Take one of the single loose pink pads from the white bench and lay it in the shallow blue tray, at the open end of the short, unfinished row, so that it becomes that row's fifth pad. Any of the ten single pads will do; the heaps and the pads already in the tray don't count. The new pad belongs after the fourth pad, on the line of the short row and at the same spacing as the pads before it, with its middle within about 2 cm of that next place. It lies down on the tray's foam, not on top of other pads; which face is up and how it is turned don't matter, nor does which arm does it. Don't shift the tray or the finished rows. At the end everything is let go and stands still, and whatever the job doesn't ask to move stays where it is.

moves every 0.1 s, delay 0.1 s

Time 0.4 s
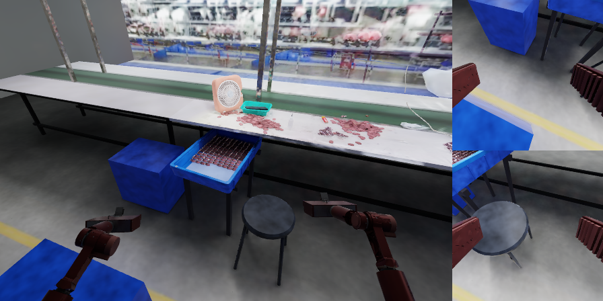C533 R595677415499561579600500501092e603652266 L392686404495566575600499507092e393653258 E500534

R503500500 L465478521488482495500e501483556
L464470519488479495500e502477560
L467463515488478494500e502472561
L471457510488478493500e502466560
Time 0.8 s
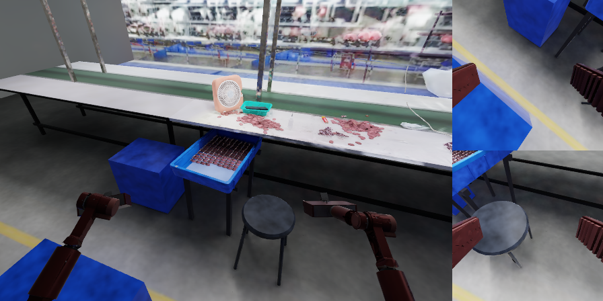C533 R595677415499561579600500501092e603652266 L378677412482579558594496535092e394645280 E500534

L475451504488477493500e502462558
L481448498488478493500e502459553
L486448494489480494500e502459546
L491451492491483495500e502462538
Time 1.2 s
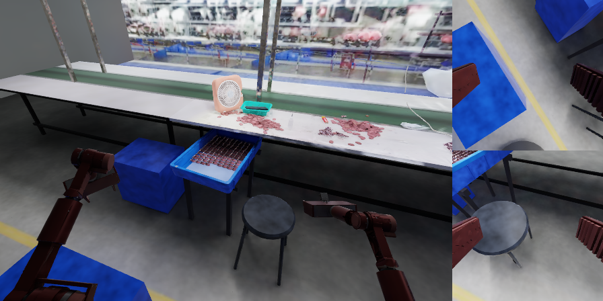C533 R595677415499562579600500501092e603652266 L368659412475590535577496564092e395631303 E500534

L495457491493486495500e501467529
L498467491495489496500e501475521
L499480494497494498500e501484512
L500492498e500493505
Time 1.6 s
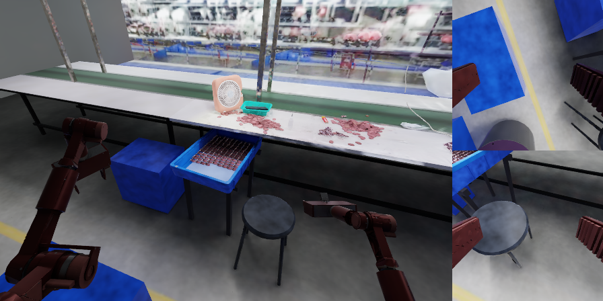C533 R595677415499562579600500501092e603652266 L366643408475594522563499577092e395619314 E500534

hold
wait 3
B505500494
B510501489
B515501484
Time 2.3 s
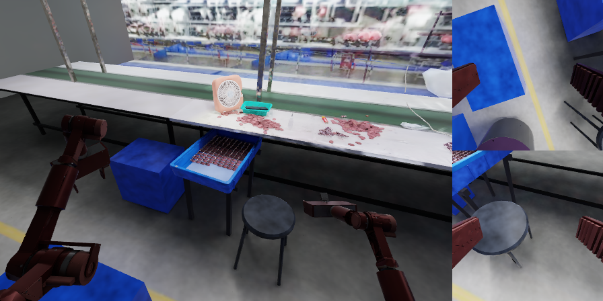C533 R595677415499562579600500501092e603652266 L366642408475595520562499578092e395618315 E500534

B518501482
B520501480
B520502480
B520502480
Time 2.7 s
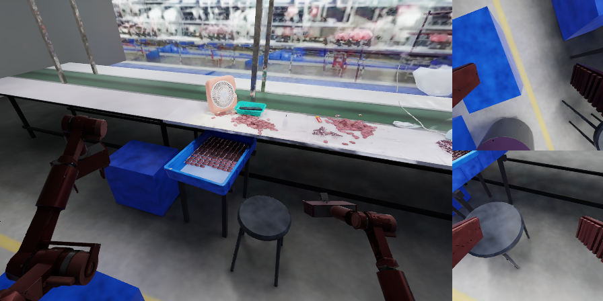C533 R595677415499562579600500501092e603652266 L366642408475595520562499578092e395618315 E500534

B520502480
B520502480
B520502480
B520502480
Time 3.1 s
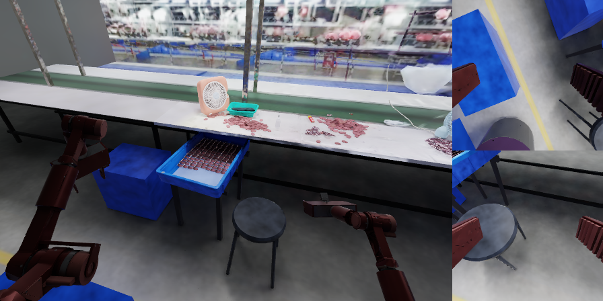C533 R595677415499562579600500501092e603652266 L366642408475595520562499578092e395618315 E500534

B520502480
B520502480
B520502480
B520502479
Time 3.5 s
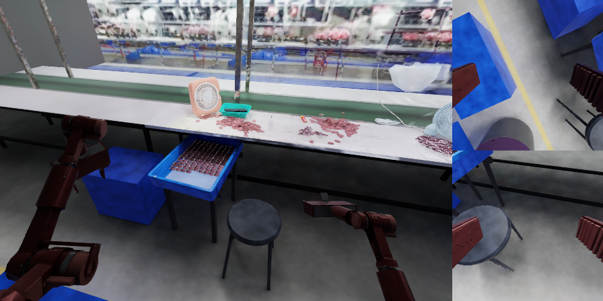C533 R595677415499562579600500501092e603652266 L366642408475595520562499578092e395618315 E500534

B520501479
B520501479
B520501480
B520501480
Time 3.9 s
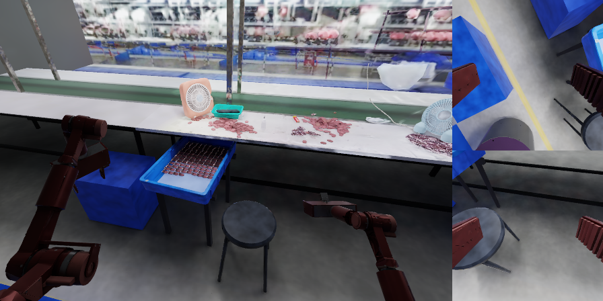C533 R595677415499562579600500501092e603652266 L366642408475595520562499578092e395618315 E500534

B520500480
B520500480
B520500480
B520500480
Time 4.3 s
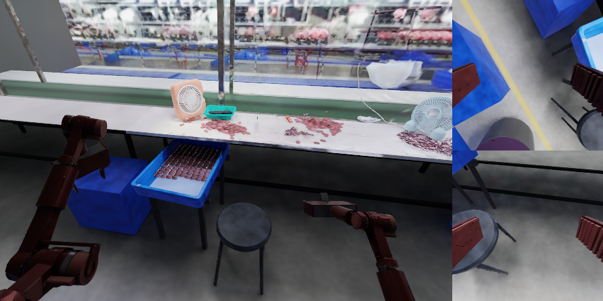C533 R595677415499562579600500501092e603652266 L366642408475595520562499578092e395618315 E500534

B520500480
B520500480
B520500479
B520500479
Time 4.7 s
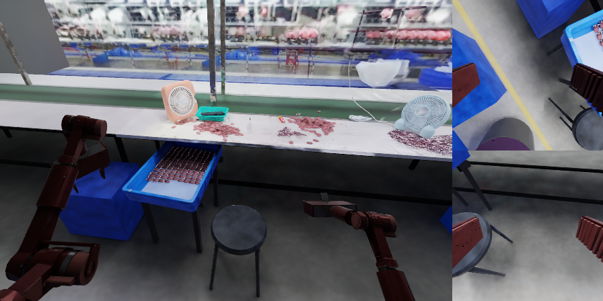C533 R595677415499562579600500501092e603652266 L366642408475595520562499578092e395618315 E500534

B520500479
B520500480
B520500480
B520500480
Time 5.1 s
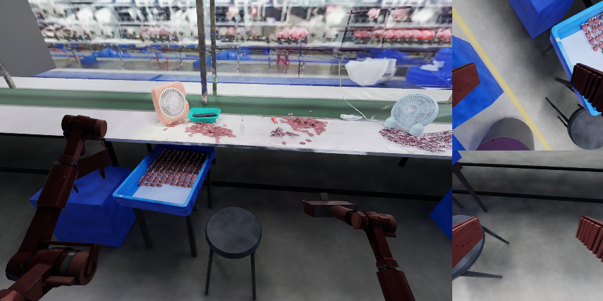C533 R595677415499562579600500501092e603652266 L366642408475595520562499578092e395618315 E500534

B520500480
B520500480
B520500480
B520500480
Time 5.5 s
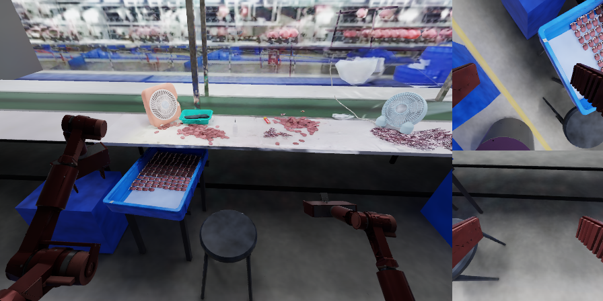C533 R595677415499562579600500501092e603652266 L366642408475595520562499578092e395618315 E500534

B520500480
B520500479
B520500479
B520501479
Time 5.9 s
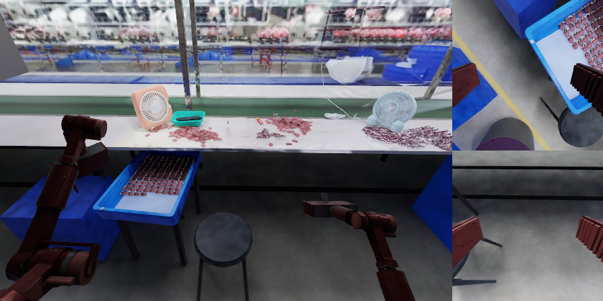C533 R595677415499562579600500501092e603652266 L366642408475595520562499578092e395618315 E500534

B520501480
B520501480
B520500480
B520500480
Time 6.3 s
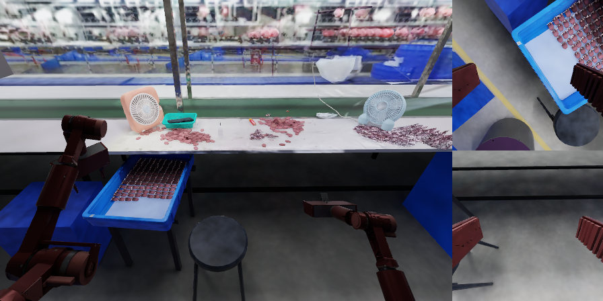C533 R595677415499562579600500501092e603652266 L366642408475595520562499578092e395618315 E500534

B521500480
B521500479
B521500479
B520500480
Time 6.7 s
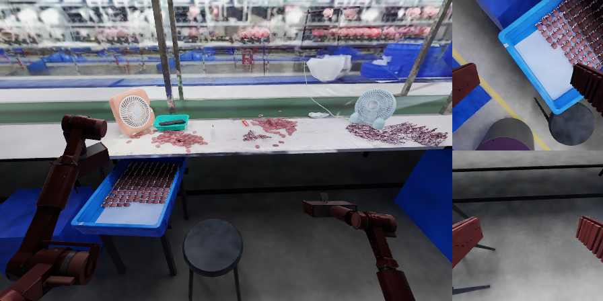C533 R595677415499562579600500501092e603652266 L366642408475595520562499578092e395618315 E500534

B520500480
B520500480
B520501480
B520501479
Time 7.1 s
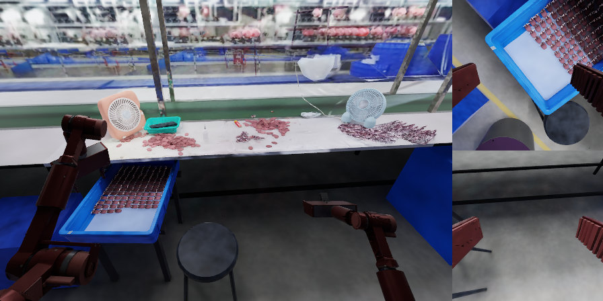C533 R595677415499562579600500501092e603652266 L366642408475595520562499578092e395618315 E500534

B520501479
B520500480
B520500480
B521500480
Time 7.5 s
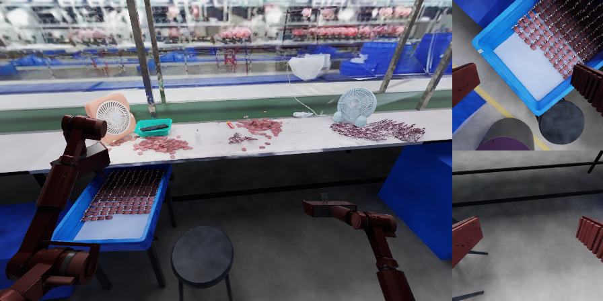C533 R595677415499562579600500501092e603652266 L366642408475595520562499578092e395618315 E500534

B521500480
B521501479
B521501479
B520501479
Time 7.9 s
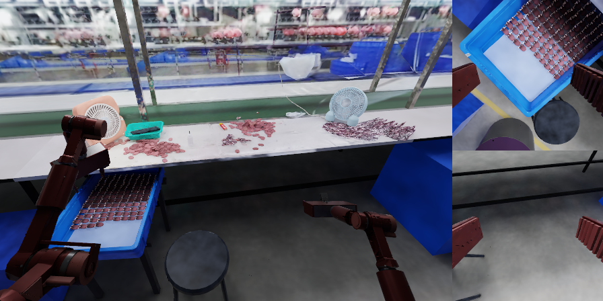C533 R595677415499562579600500501092e603652266 L366642408475595520562499578092e395618315 E500534

B520500480
B520500480
B520500480
B520500480
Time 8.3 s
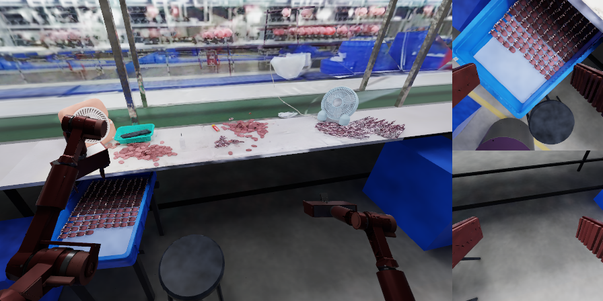C533 R595677415499562579600500501092e603652266 L366642408475595520562499578092e395618315 E500534

B520501480
B520501480
B521501480
B521501479
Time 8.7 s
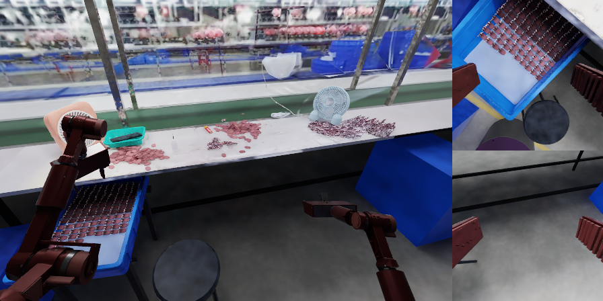C533 R595677415499562579600500501092e603652266 L366642408475595520562499578092e395618315 E500534

B521500479
B521500479
B520500479
B520501480
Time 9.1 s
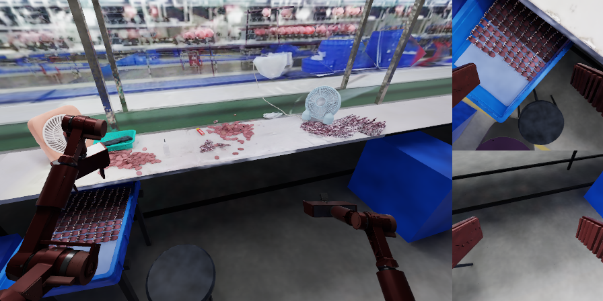C533 R595677415499562579600500501092e603652266 L366642408475595520562499578092e395618315 E500534

B520501480
B520501480
B520501480
B521500480
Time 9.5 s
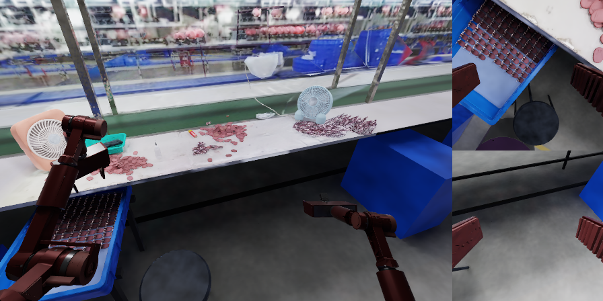C533 R595677415499562579600500501092e603652266 L366642408475595520562499578092e395618315 E500534

B521500480
B521500480
B521501480
B520501480
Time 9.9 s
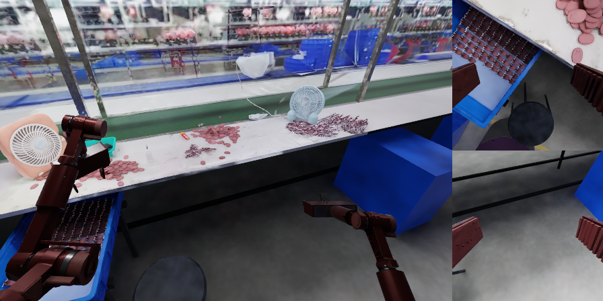C533 R595677415499562579600500501092e603652266 L366642408475595520562499578092e395618315 E500534

B520501479
B520501479
B520501479
B520501480
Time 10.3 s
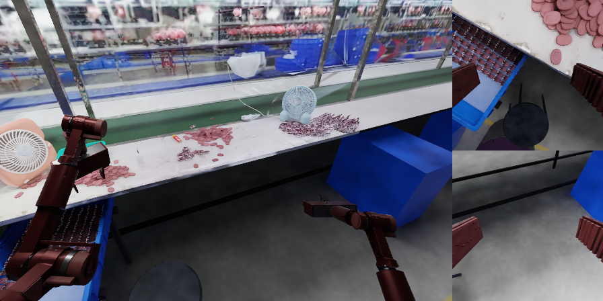C533 R595677415499562579600500501092e603652266 L366642408475595520562499578092e395618315 E500534

B520501480
B516500485
B511500491
B506500495
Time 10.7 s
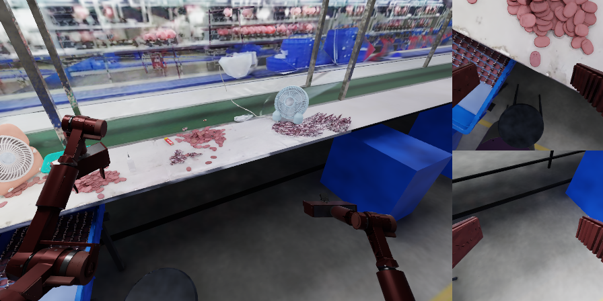C533 R595677415499562579600500501092e603652266 L366642408475595520562499578092e395618314 E500534

hold
hold
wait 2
L498505503499500499500e499496503
L494516508496500497500e495489507
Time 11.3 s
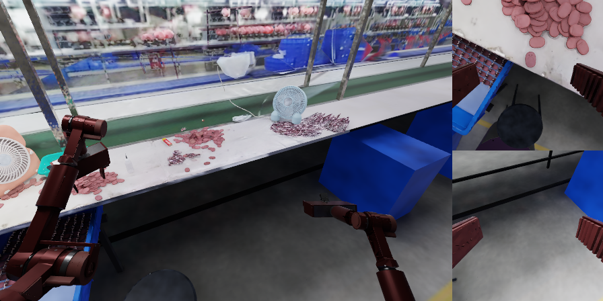C533 R595677415499562579600500501092e603652266 L366643408476595520562500578092e395617315 E500534

L491528512493500493500e490481512
L491536513492500491500e487476514
L493537509492499490500e486475513
L496531504494499490500e488478511
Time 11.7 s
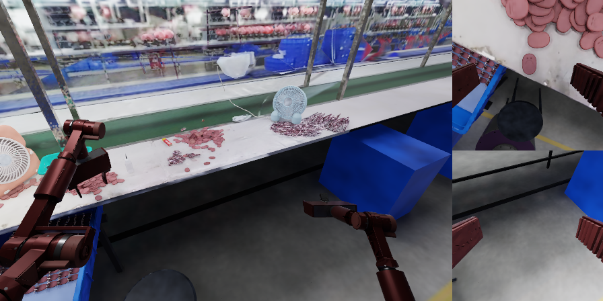C533 R595677415499562579600500501092e603652266 L363656412485598510562501578092e391610319 E500534

L498519502496499493500e492485507
L500507501498500497500e497493503
hold
hold
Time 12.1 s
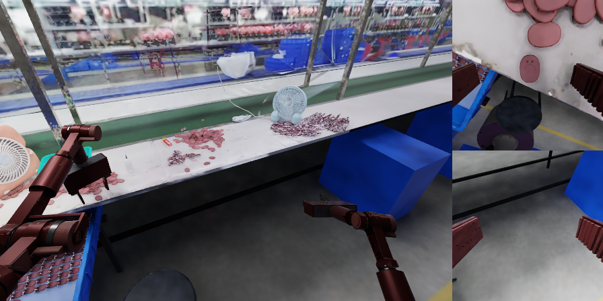C533 R595677415499562579600500501092e603652266 L362663412493600504561501579092e388604322 E500534

hold
hold
L500502501500500500460
L501503502501500500460
L501503502501500500466
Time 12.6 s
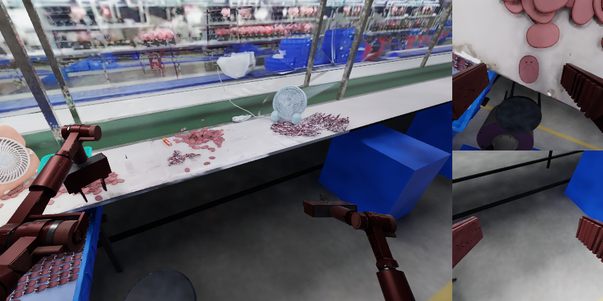C533 R595677415499562579600500501092e603652266 L362663413493600505561500579064e388604322 E500534

L500503501500500500481
L500503501500500500492
L501503501
L501504502
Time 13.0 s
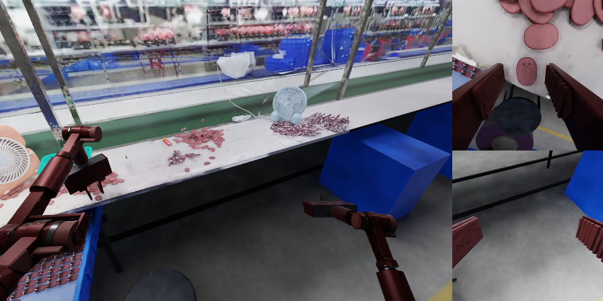C533 R595677415499562579600500501092e603652266 L362664414493600506561500579039e388605322 E500534

L500504502
L500504500
L500503500
L500504500
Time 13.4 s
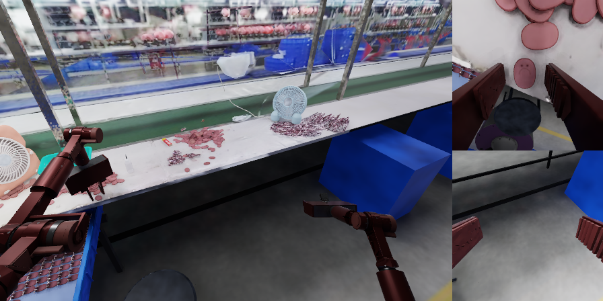C533 R595677415499562579600500501092e603652266 L362666414494600506562500579039e388604322 E500534

L500504500
L500503500
hold
hold
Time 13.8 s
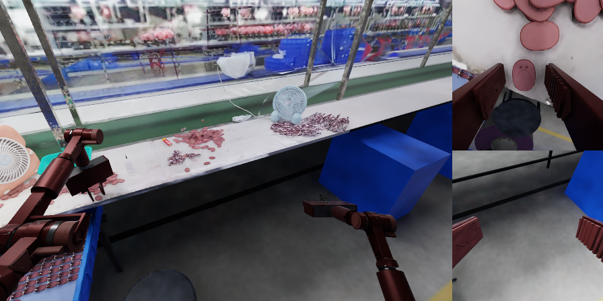C533 R595677415499562579600500501092e603652266 L362667414494600506562499579039e388605322 E500534

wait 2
L500503500
L501505500
L500504500500499500495
L500501500500499500495
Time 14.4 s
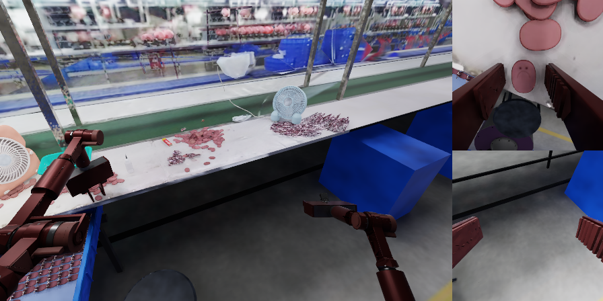C533 R595677415499562579600500501092e603652266 L362668414493600506561500579037e388605322 E500534

L500500500500500500490
L500500500500500500490
L500500500500500500490
L501500501500500500490
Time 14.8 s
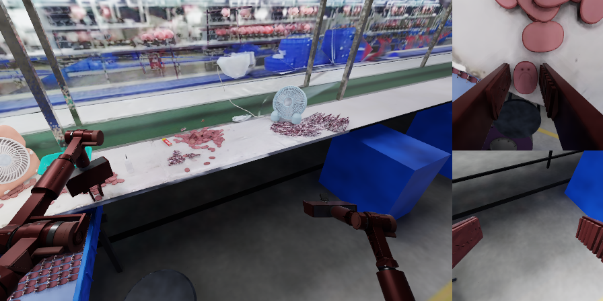C533 R595677415499562579600500501092e603652266 L362668414493600506561500579026e388605322 E500534

L501500500500500500490
L500500500500500500490
L500500500500500500495
L500500500500500500495
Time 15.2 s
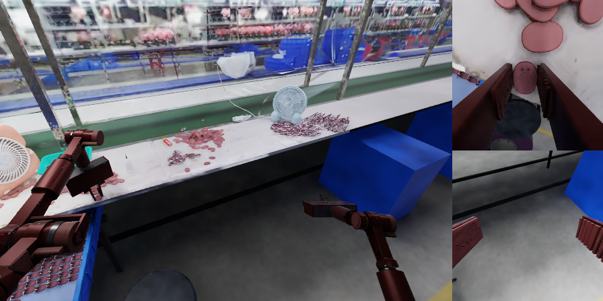C533 R595677415499562579600500501092e603652266 L362668414493600506561500579023e388605322 E500534

L500496500500500500495
L501492500500500500505
L501488501
L500486501
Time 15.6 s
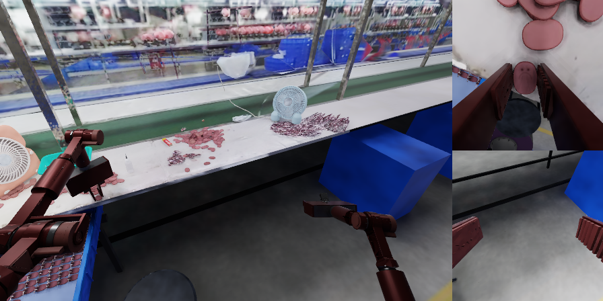C533 R595677415499562579600500501092e603652266 L362667414493600505561500579023e389605322 E500534

L499485501
L499490500
L500495500
hold
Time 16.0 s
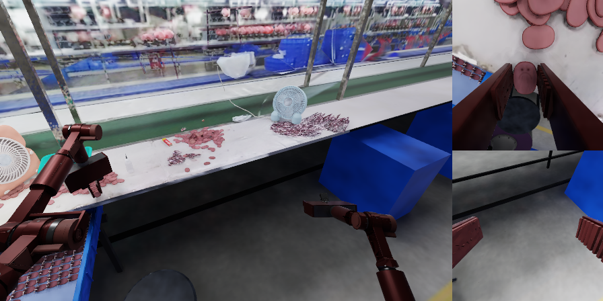C533 R595677415499562579600500501092e603652266 L362663414493600505561500579023e389604322 E500534

hold
hold
L497498498500501500500e498502499
L489494489500504499500e492509494
L479489478500506499500e484517487
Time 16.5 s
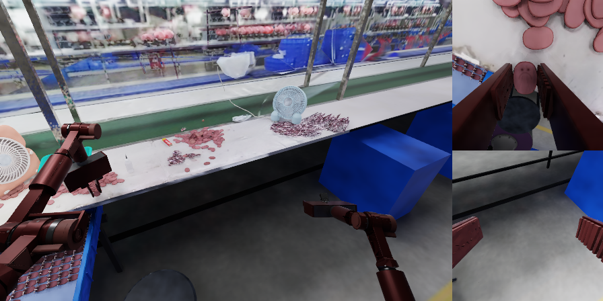C533 R595677415499562579600500501092e603652266 L361661413494600506562499578023e387605321 E500534

L472486467500509499500e478524481
L469482458500512499500e475526476
L470479452500513500500e473527473
L474479450500514501500e474525471
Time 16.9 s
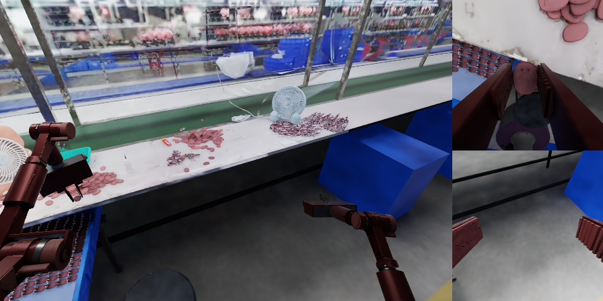C533 R595677415499562579600500501092e603652266 L350654399496600507574498568023e379614314 E500534

L479481452500514501500e476521473
L486485460500512502500e482516477
L492491475500507502500e489509486
L497497490e495503495
